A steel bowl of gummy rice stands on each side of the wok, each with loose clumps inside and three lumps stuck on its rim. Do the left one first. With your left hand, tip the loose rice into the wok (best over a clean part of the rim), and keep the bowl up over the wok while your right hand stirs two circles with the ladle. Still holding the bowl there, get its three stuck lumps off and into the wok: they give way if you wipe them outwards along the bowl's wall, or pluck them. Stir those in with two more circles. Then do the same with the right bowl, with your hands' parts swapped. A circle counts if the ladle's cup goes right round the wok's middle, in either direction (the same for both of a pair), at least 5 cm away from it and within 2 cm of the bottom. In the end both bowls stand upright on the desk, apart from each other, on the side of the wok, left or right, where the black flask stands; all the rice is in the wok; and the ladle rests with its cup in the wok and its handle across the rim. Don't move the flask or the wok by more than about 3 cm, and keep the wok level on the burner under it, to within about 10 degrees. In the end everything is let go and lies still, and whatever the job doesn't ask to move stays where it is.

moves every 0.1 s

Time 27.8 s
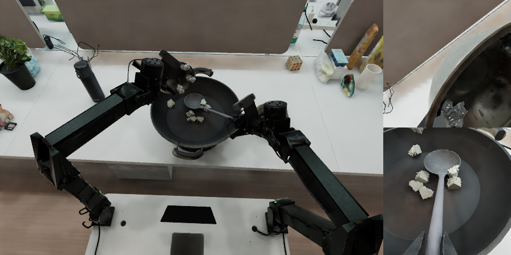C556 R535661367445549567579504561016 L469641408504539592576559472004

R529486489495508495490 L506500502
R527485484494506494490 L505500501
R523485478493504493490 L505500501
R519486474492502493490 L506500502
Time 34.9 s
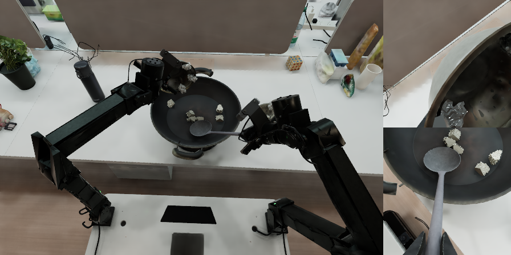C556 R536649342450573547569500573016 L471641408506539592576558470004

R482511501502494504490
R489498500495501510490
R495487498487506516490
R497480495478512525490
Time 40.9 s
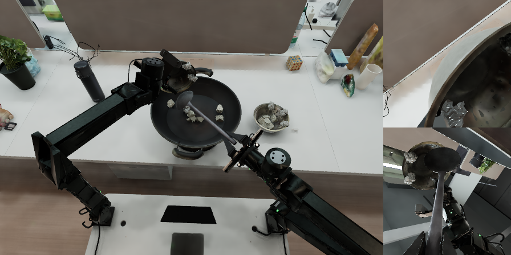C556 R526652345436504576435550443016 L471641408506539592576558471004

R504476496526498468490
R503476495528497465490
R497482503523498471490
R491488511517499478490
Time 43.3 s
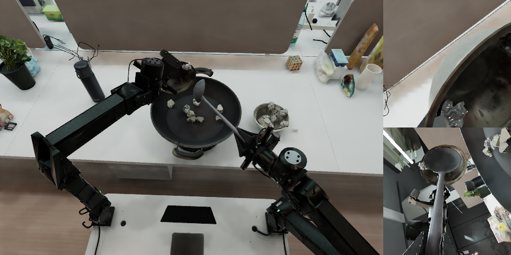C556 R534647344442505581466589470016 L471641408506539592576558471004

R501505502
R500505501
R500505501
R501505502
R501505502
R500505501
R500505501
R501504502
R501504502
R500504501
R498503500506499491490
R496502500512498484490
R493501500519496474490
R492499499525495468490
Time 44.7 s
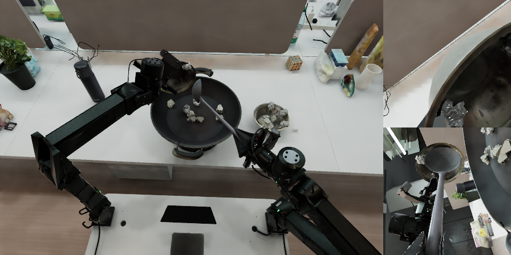C556 R533647343441507580488598483016 L471641408506539592576558470004

R491497498528494464490
R490493498530493463490
R490494498530493463490
R491496498530493463490
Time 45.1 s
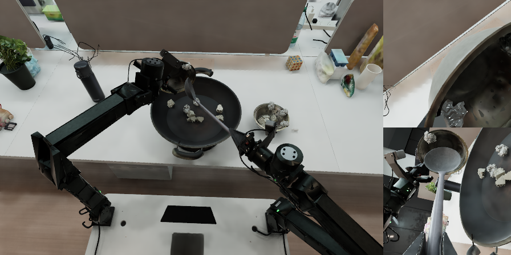C556 R529645343437508577528595513016 L471641408506539592576558471004

R487500509522496473490
R482504519514498482490
R482503527507501491490
R485498529505503497490
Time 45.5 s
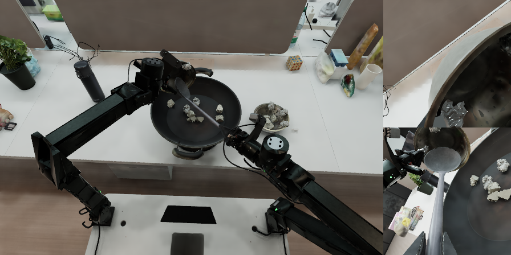C556 R522648350436513576551580530016 L471641408506539592576558470004

R491491526504504500490
R496488523503504501490
R504483514503504501490
R509483507502504501490
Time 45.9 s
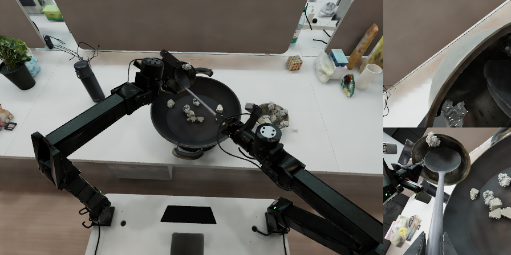C556 R521644357440510579552580529016 L471641408506539592576558470004

R512486499501503500490
R513491495500503499490
R513494491
R514494489
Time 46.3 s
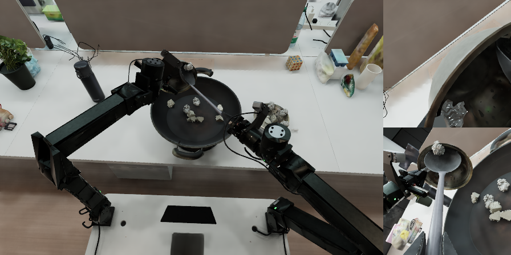C556 R525640354441510580553580529016 L472641408508539592576557469004

R515493488 L498500500
R514493488 L497500500
R514494487 L498501500
R515494486
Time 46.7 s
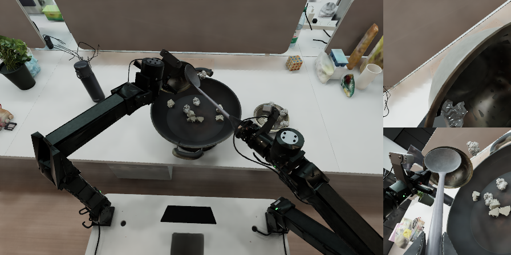C556 R530636348441509580552580530016 L471641408506538592576558471004

R515500482
R515504480
R515509484498498492490
R514512488498495485490
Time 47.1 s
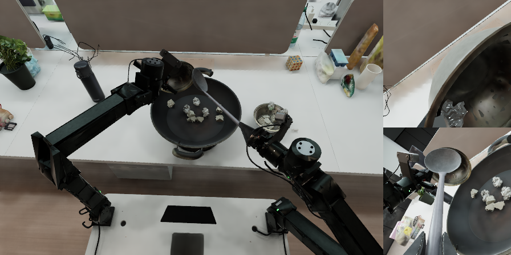C556 R536635341441510580555578530016 L471641408506539592576558471004

R509510494499490476490
R504506498499485470490
R503505500499482466490
R504506499498480464490
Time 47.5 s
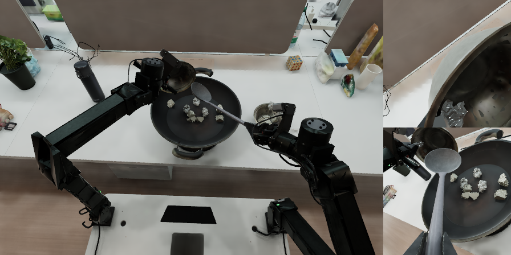C556 R539634341438534570574555538016 L471641408506539592576558471004

R505507498498480463490
R506508498498480462490
R508508497498481463490
R509508498498482463490
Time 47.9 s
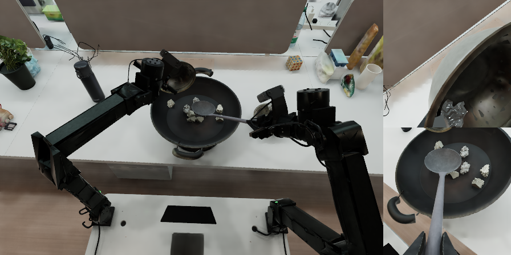C556 R541633343446563555581520556016 L471641408506539592576558471004

R509509497498485470490
R508508496497488477490
R505507495497493487490
R503507496497497494490
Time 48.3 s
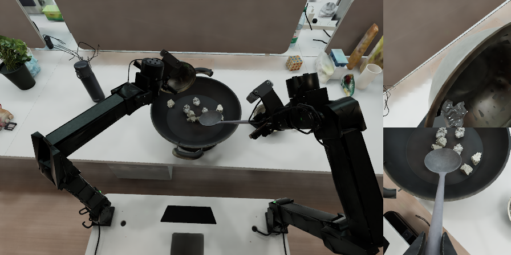C556 R543634343457576549576501565016 L471641408506539592576558471004

R502506496498499498490
R501505497
R500505497
R500505498498499499490
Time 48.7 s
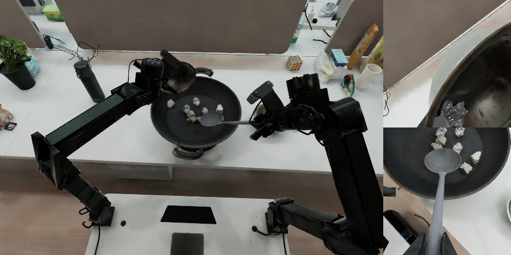C556 R543634342457576549576501565016 L471641408506539592576558470004

R500505498498499499490
R500505498
R500505498
R500505498
R500504498
R500503498
R500502498
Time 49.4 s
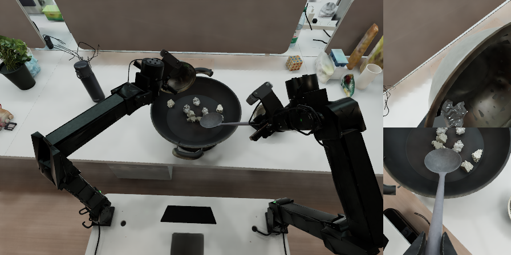C556 R543635342457577548575501566016 L471641408506539592576558470004

hold
hold
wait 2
R495512500500498502490
R490523500502497503490
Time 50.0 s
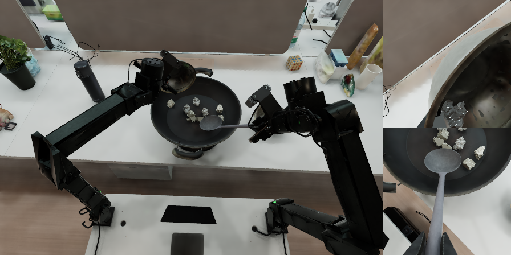C556 R542639341457577546574502567016 L471641408506539592576558470004

R492527502502497503490
R496525505503500503490
R502514508502503502490
R508502509502505501490
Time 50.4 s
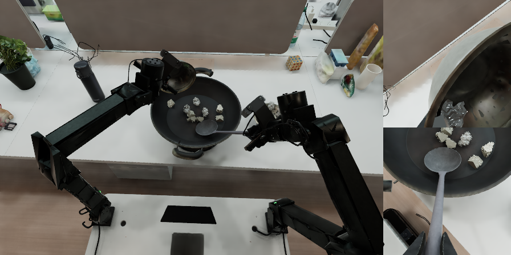C556 R541647342455575547574503567016 L471641408506539592576558470004

R512502515501508501490
R513504520502510502490
R509507525504509503490
R506510528506508504490
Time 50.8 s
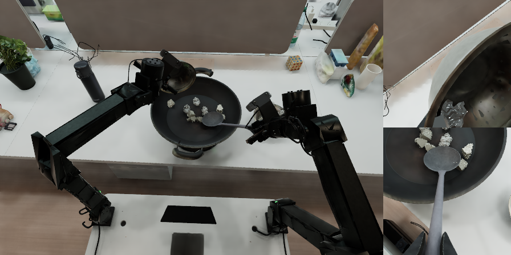C556 R545649350458573554581502559016 L471641408506539592576558470004

R499512530508506506490
R495513531508504506490
R489513530509502507490
R484513529509500507490
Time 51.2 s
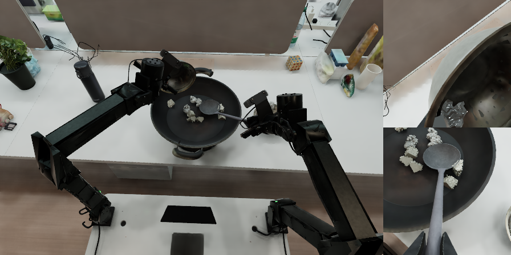C556 R543656360456564563583502556016 L471641408506539592576558470004

R478511524508498507490
R475510520508496506490
R473507514507495506490
R472505509506494505490
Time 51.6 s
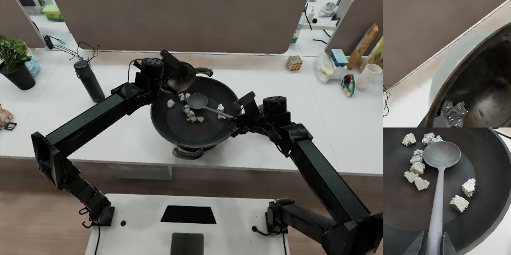C556 R534662367448556564579502562016 L471641408506539592576558470004

R473502501505493504490
R475501496504493504490
R479498489502492503490
R481497483501492502490
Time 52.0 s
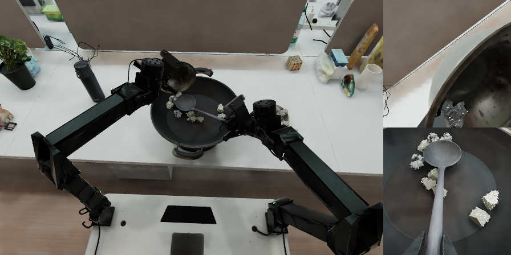C556 R526663365441553561573502568016 L471641408506539592576558470004

R485494475499491500490
R490493471497491499490
R500490470496493497490
R506485471497494496490
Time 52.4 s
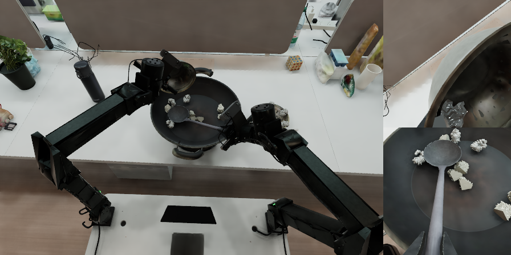C556 R523661354437557553566503575016 L471641408506539592576558470004

R512483472496496494490
R516484472495497493490
R521485475494499492490
R524487478493502491490
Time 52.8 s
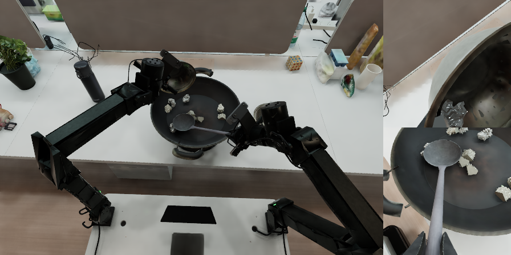C556 R529654344441565547564503577016 L471641408506539592576558470004

R526488485492505492490
R528487492493507492490
R526490499495509493490
R525493503496510495490
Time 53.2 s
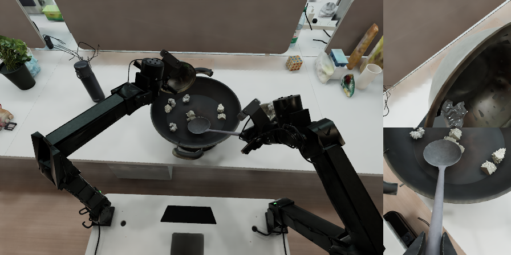C556 R539649342451574547571503570016 L471641408506539592576558470004

R522497510498511497490
R519500515500511499490
R513503521503510502490
R509505526505509504490
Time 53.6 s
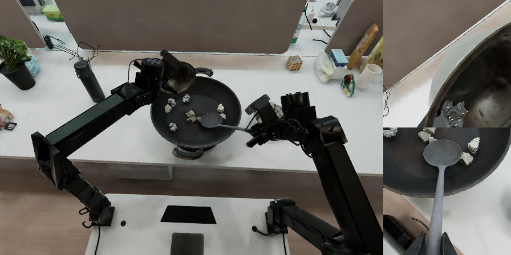C556 R545650347459575552580502560016 L471641408506539592576558470004

R503508530507507505490
R497509531509505507490
R492511531510503507490
R488510531510501507490
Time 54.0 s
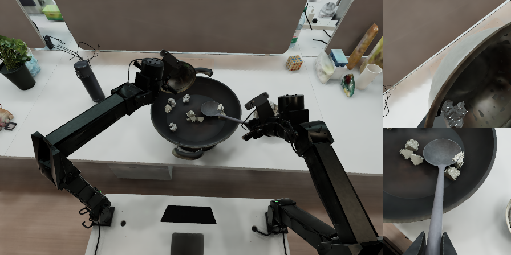C556 R545656358457567561583502556016 L471641408506539592576558470004

R482510528509499507490
R477509525509497507490
R473508519508496507490
R472506515507495507490
